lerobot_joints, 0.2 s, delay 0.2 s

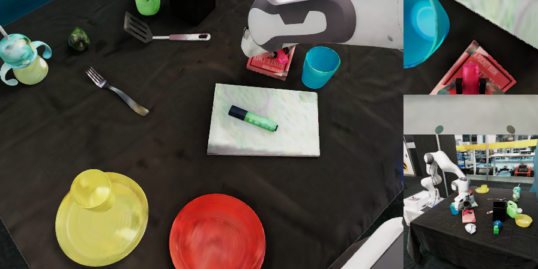R joints -14 22 -7 -111 3 134 44, 572 -225 47, -3 -2 -100, 34 94 -3, 23. Camera 271 276 696, 35 -29 -89, -65 -76 -1
{"j1.pos": -14.5, "j2.pos": 21.9, "j3.pos": -7.3, "j4.pos": -111.3, "j5.pos": 2.7, "j6.pos": 133.7, "j7.pos": 43.6, "grip.pos": 28}

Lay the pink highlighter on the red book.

{"j1.pos": -15.5, "j2.pos": 24.3, "j3.pos": -6.6, "j4.pos": -109.7, "j5.pos": 4.4, "j6.pos": 135.5, "j7.pos": 41.1, "grip.pos": 0}
